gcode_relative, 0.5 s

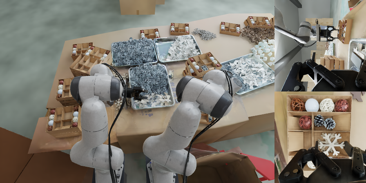R 401 -521 54, 2 26 -97, 99 -13 -1, 66. L 443 -95 172, -14 -99 0, -1 0 -100, 88. Camera -154 -38 1142, 54 2 -84, 0 -100 -2

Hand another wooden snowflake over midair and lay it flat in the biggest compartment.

T1 G91 G1 X0.1 Y-0.3 Z0.3 A0.0 B0.0 C0.0 S26.4
T2 G91 G1 X-0.4 Y0.0 Z-0.2
